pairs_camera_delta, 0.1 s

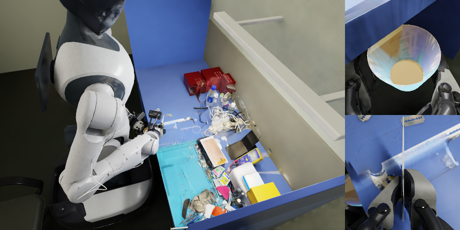R -69 66 1112, 21 -31 93, 97 18 -16, 2. L -146 123 1217, 83 51 -22, -54 64 -55, 68. Camera 935, 0 -65 -76

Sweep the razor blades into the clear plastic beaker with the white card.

R: position x=-23 y=-1 z=+4 rotation rx=-0.3 ry=-0.9 rz=+0.2 grip=-2 | L: position x=+0 y=+0 z=+0 rotation rx=-0.1 ry=+0.0 rz=+0.0 grip=-19
